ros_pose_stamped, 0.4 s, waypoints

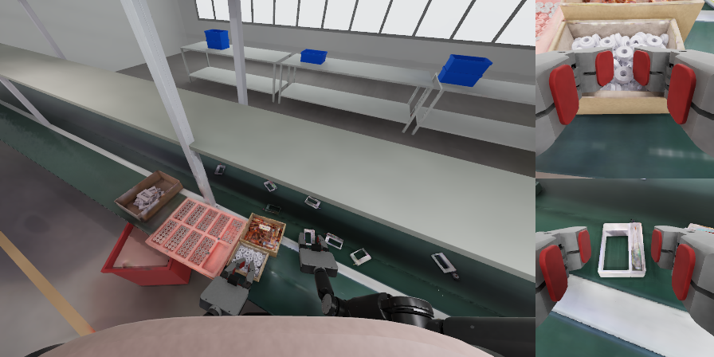R 509 -234 28, 80 -10 -59, -15 -99 -4, 78. L 369 88 48, 77 -30 -57, -38 -92 -3, 22. Base. Camera 80 2 940, 69 -1 -73, 0 -100 1
right_pose: {position: {x: 0.5092, y: -0.2342, z: 0.0285}, orientation: {x: 0.888, y: -0.076, z: 0.453, w: 0.018}}
right_gripper: {position: 0.0778}
left_pose: {position: {x: 0.3694, y: 0.0881, z: 0.0483}, orientation: {x: 0.867, y: -0.180, z: 0.458, w: 0.078}}
left_gripper: {position: 0.0220}
base: {forward: 0.0000, left: 0.0000, turn_left: 0.000}

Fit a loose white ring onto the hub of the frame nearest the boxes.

right_pose: {position: {x: 0.5092, y: -0.2345, z: 0.0287}, orientation: {x: 0.885, y: -0.078, z: 0.458, w: 0.020}}
right_gripper: {position: 0.0775}
left_pose: {position: {x: 0.3694, y: 0.0875, z: 0.0530}, orientation: {x: 0.865, y: -0.183, z: 0.460, w: 0.081}}
left_gripper: {position: 0.0222}
base: {forward: -0.0002, left: 0.0006, turn_left: -0.001}
